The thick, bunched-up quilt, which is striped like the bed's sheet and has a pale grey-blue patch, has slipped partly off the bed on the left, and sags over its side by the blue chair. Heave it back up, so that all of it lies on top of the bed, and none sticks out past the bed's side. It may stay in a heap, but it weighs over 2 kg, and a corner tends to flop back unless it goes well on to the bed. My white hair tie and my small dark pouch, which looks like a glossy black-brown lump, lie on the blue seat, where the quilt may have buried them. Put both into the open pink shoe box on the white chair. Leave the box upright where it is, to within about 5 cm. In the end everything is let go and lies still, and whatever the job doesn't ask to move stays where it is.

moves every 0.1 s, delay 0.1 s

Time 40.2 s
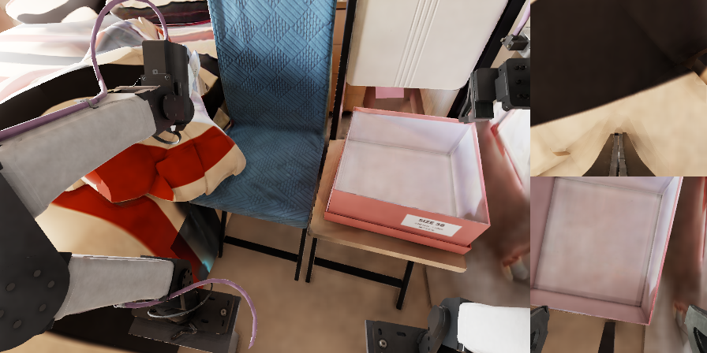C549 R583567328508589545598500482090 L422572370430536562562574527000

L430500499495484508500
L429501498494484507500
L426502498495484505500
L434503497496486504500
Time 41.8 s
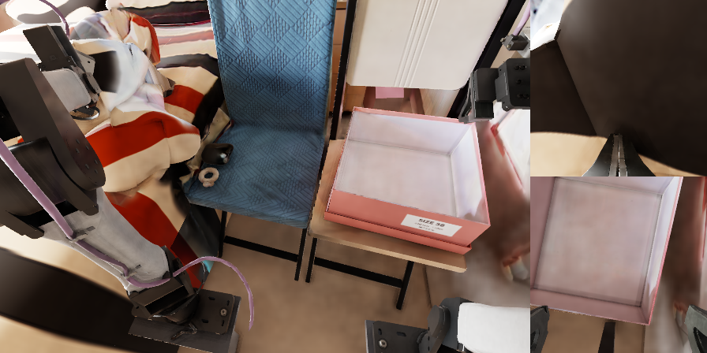C549 R583567328508589545598500482090 L369567384422534553556576533000

L427525500496492499500
L425526498496490499500
L426527494496489499500
L423528492496488500500
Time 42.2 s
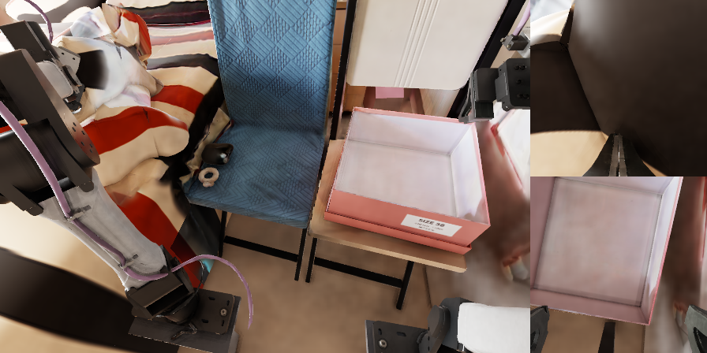C549 R583567328508589545598500482090 L357566390424535555558576531000

L435530486496488500500
L430531485496486499500
L439531481496485499500
L434532481496485499500
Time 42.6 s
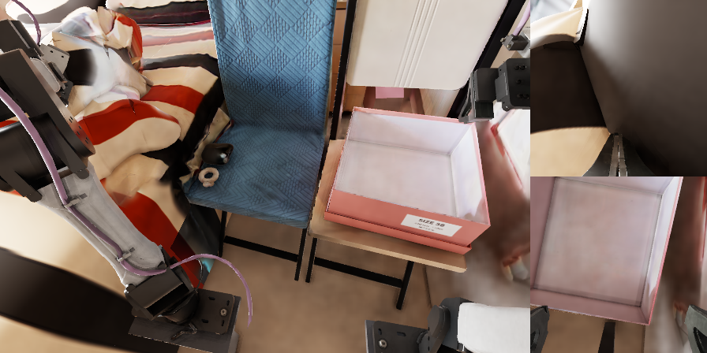C549 R583567328508589545598500482090 L350566394426535557559575529000

L427533481496484499500
L432533479495484499500
L439533476496484500500
L435534475496483500500
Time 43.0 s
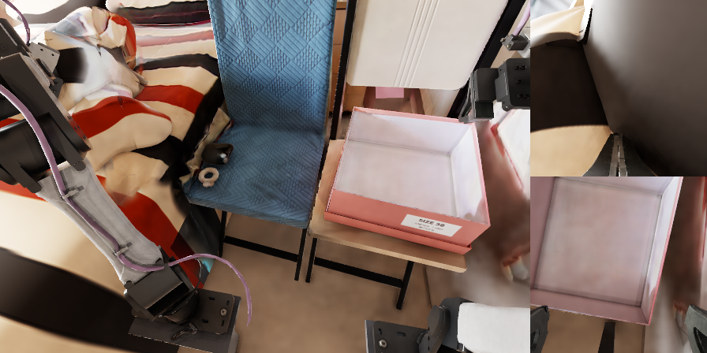C549 R583567328508589545598500482090 L342566397427536558560575529000

L440534474495483500500
L441534474495483500500
L438535473495483500500
L444538474494484499500
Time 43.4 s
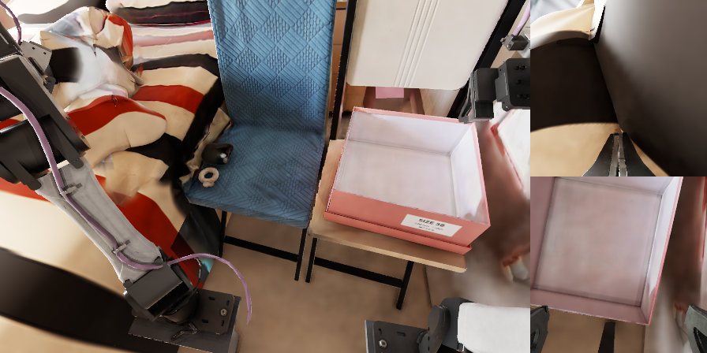C549 R583567328508589545598500482090 L336565397425535556558575532000

L443541481492488497500
L437543486492489497500
L440543485493489498500
L439542485494489499500
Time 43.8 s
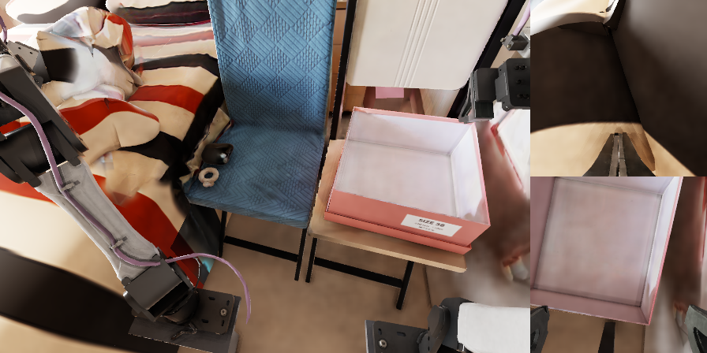C549 R583567328508589545598500482090 L327565398424537554559574532000

L465531473492492496500
L485517463491494494500
L503505453490497492500
L519493446488499489500
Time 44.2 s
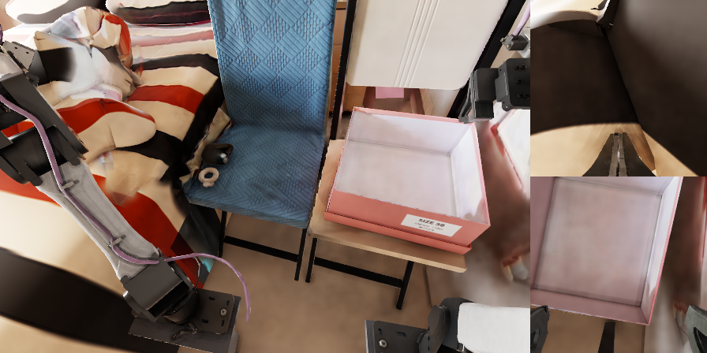C549 R583567328508589545598500482090 L327566396426542553562573529000

L516492456490499491500
L512489469493500495500
L506492484497500498500
L504497493
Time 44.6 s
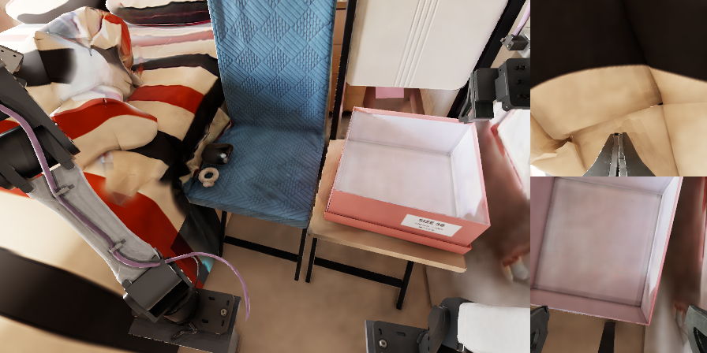C549 R583567328508589545598500482090 L330565386429551548567571524000

L503495496
L502492497
L501490498
L501490498
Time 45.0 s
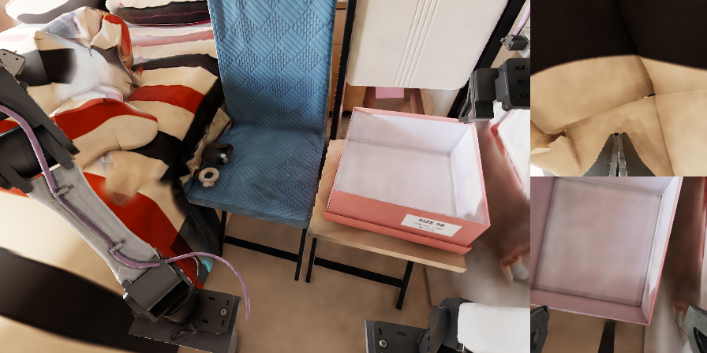C549 R583567328508589545598500482090 L331566385430554547568570522000

L501491498
L500492498
L499495499
L499498500
